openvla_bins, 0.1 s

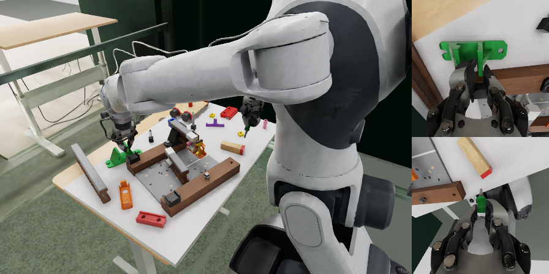R 159 -48 987, -12 83 54, 87 -17 46, 13. L -301 35 1002, -12 69 72, 82 -33 46, 8. Camera 698, 0 -80 -60

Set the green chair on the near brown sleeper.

128 128 128 128 128 128 0 127 125 127 128 128 128 0
